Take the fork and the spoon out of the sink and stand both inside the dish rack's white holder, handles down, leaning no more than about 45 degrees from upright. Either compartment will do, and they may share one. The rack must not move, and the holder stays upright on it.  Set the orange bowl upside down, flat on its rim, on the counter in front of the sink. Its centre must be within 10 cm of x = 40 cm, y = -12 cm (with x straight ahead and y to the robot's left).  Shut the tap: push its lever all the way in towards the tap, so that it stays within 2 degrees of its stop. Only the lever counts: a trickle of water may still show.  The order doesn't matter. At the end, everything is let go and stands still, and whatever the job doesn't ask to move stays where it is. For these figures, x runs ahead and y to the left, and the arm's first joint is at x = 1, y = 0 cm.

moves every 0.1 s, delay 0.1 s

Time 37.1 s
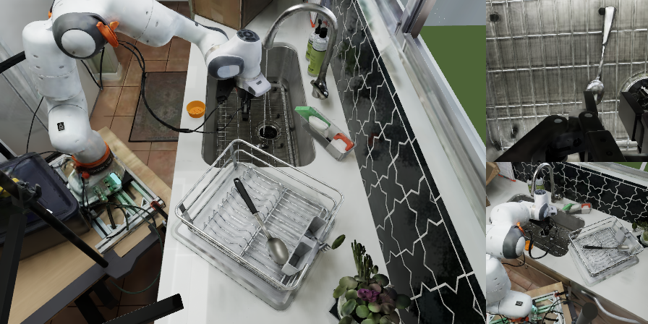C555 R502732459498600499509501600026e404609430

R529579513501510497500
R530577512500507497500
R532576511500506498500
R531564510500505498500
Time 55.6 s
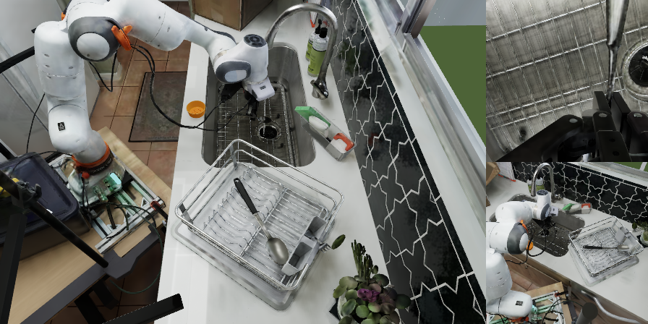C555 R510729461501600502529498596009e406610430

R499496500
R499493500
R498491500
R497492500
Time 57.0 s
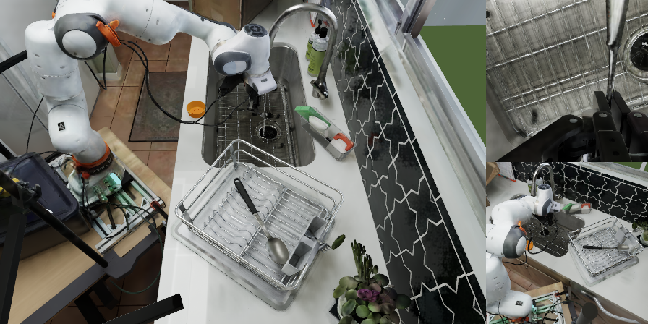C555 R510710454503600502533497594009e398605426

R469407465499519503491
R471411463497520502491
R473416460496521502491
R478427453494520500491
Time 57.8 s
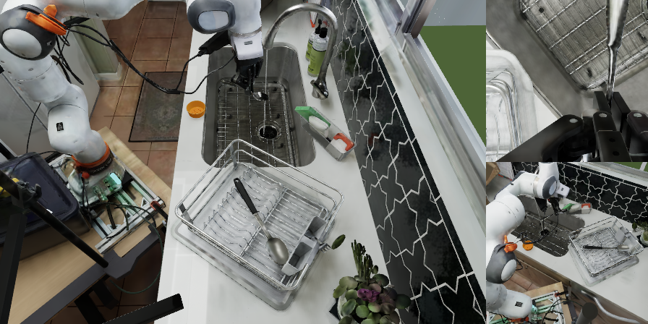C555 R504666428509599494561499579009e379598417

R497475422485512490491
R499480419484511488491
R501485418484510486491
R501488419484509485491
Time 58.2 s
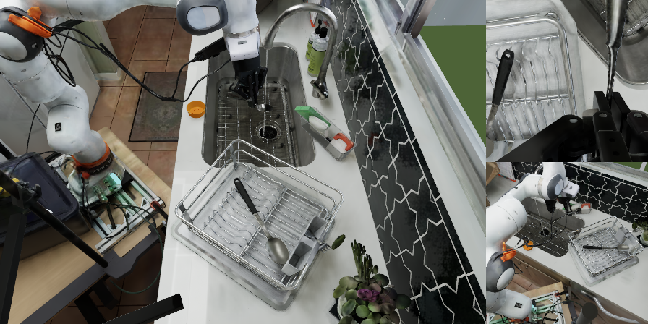C555 R508658404518596477569505572008e375597415

R500489419484509485491
R500488420484509485491
R500488420484508484491
R500487421484508484491
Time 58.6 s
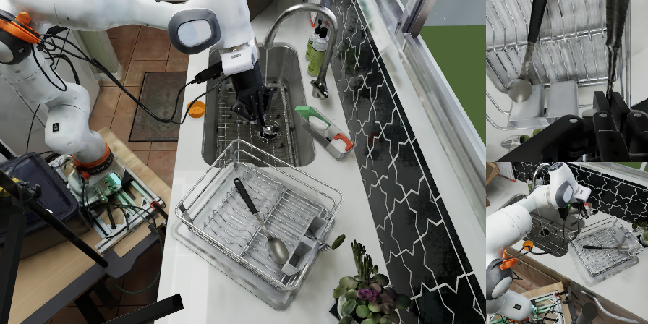C555 R512654378529586459575506566008e373597413

R500488421484508484491
R501488422484507484491
R502488423484507485491
R505489423484507485491
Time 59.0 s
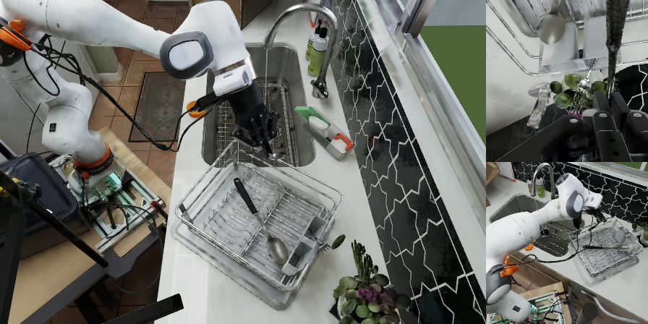C555 R515649350539570440581505559008e374597411

R508489423484507485491
R512491424485507483491
R517492424485507482491
R525494430486506481491
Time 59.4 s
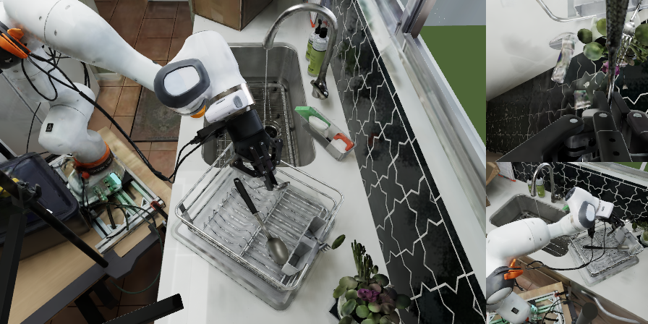C555 R517646329544554429584502554008e378598408

R533497437488505479491
R541501444489504477491
R547504447489503476491
R542508458492502479491
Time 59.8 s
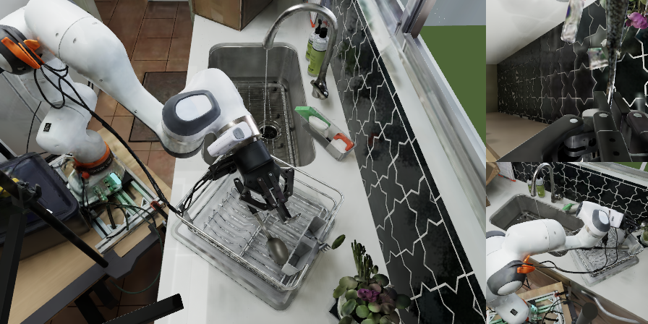C555 R525647311549535420586491550008e390602405

R536512467494501483491
R525514480496500489491
R515515489498499493491
R508507494499499495491
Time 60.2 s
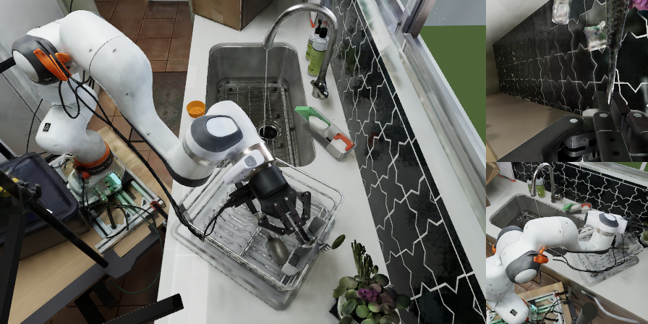C555 R534654304552525418586484549008e401607403

R503499495500499496491
R500493496500499496491
R499491496500499497491
R498492496
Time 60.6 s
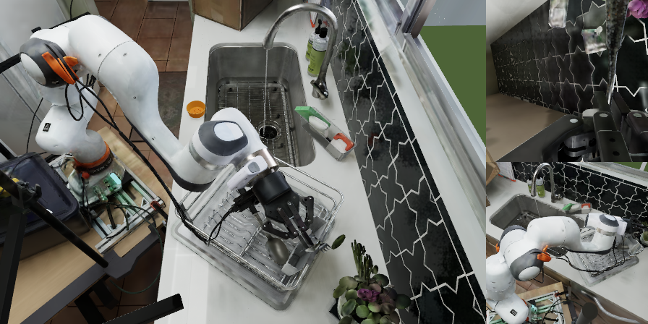C555 R535656304552524418585483549008e404608402

R498493497
R498494497
R498494497
R498494497
R498494497
R498494498
R498495498
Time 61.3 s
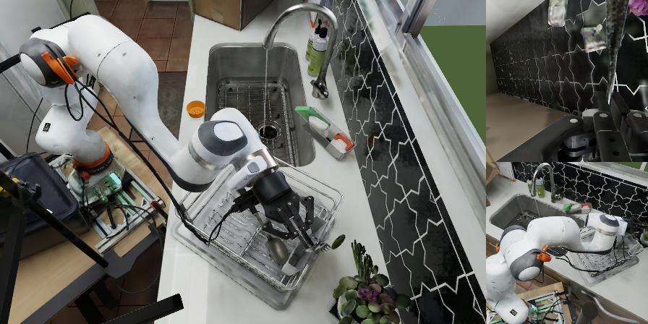C555 R535655303553524418585483550008e404608402

R498496499
R499497500
R499497501
R499497501
R499497501
R499497501
R499497501
R498498500
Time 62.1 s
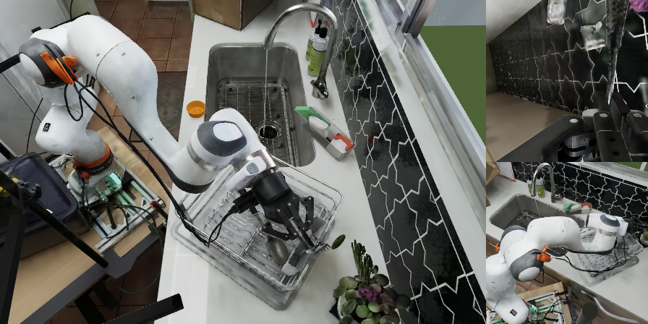C555 R535654303553523419585482550008e404608402

R498498500
R498499500
R498499500
R498499501
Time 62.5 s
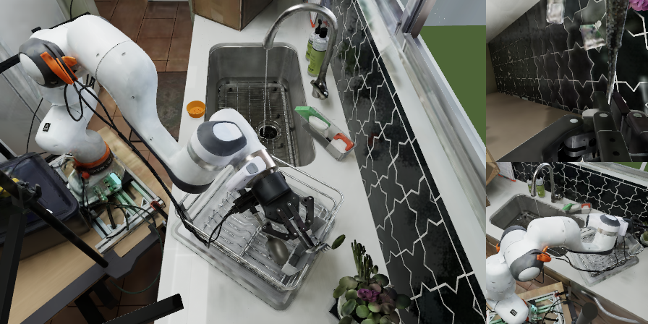C555 R535654303553523419585482550008e404608402

R497506501
R496513502
R496520502
R495526503
R494529503
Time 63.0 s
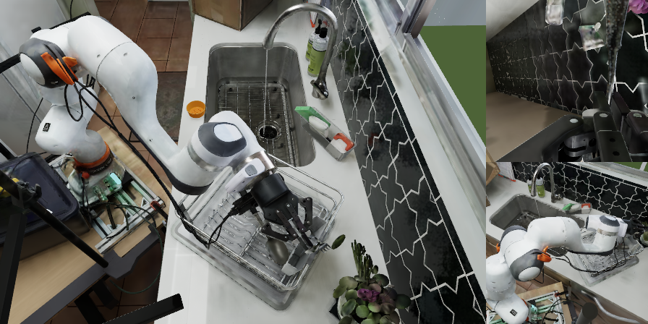C555 R534658303554523419584481551008e404608402

R494529504
R493529505
R492529506
R493530506
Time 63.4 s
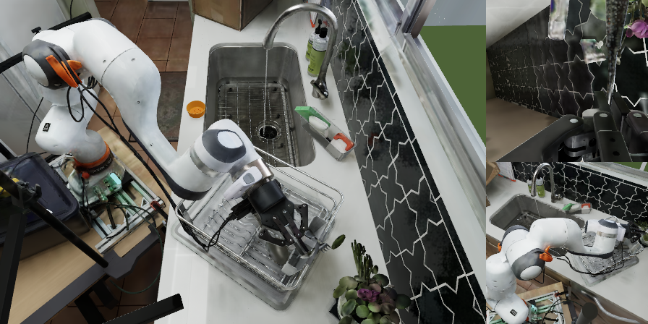C555 R533666303555524420584481552008e405609402

R493531506
R495522505498503499492
R496521505498503499492
R497518504498502499492
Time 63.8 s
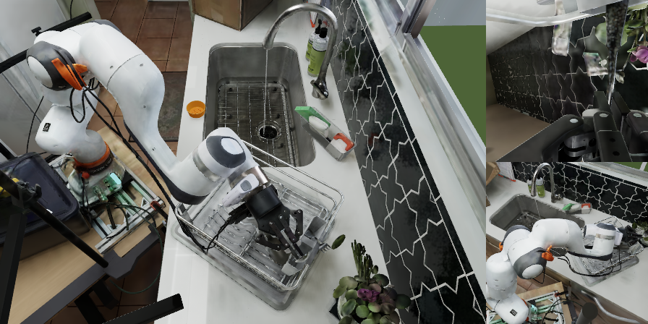C555 R532674304554525420584481551008e407610402

R497518504
R497516503
R497514503498502499492
R497512503498502499492
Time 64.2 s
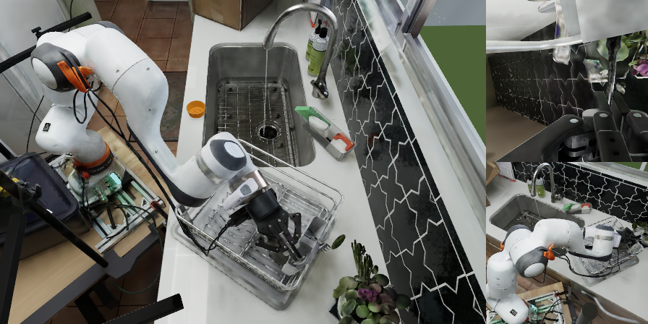C555 R532678304555525420584481551008e409611402

R497511503498502499492
R497510503498502500492
R497510502498502500492
R497508502498502499492e498500496
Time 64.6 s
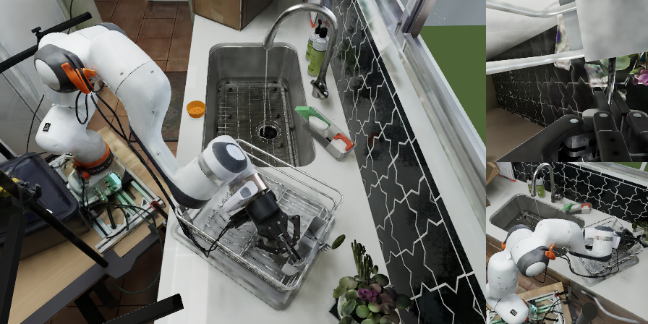C555 R532681304555525420584481551008e409612401

R497506502498502499492e497499496
R497504502498502499492
R496502501498502499492
R496500501498502500492
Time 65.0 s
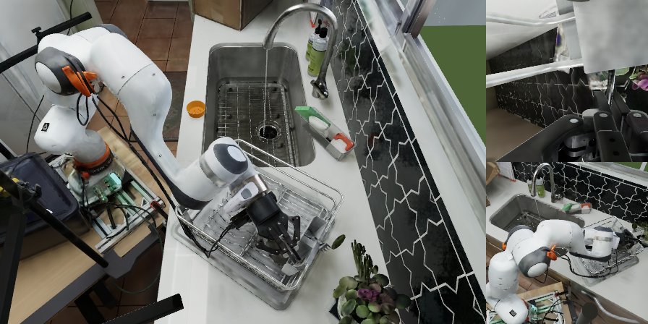C555 R533683305555525420584481551008e410612400

R496500502
R496500502
R495500501
R495500501
R495500501
R495500501
R496500502
R496501502
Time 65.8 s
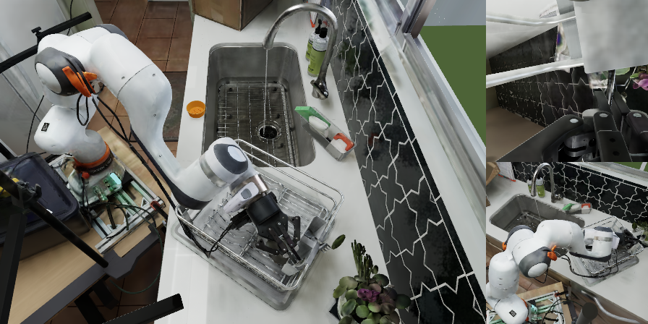C555 R533683305554524419584481551008e410612400

R496500502
R496499501
R496499501
R496499501
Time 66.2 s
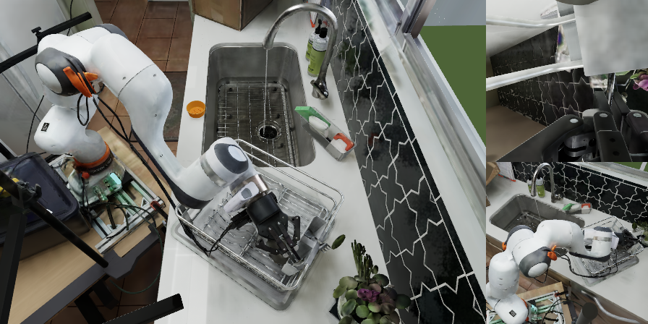C555 R532683305554524419584481551008e410612400

R496501501
R496504501
R496503501499501500531
R497502501499501500531
R498501501499501500531
R498500501500501500521
